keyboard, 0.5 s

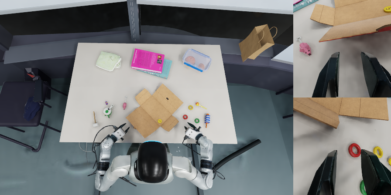R 275 1007 162, -44 55 71, 54 -47 70, 27. L -117 1005 156, 62 38 69, 66 24 -71, 26. Camera 1079, 1 94 33, 100 -1 0

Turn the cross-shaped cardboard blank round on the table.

R> d10 r3 w11 i11 q11 l12 x1 L> r6 w2 i10 e8 j15 x1
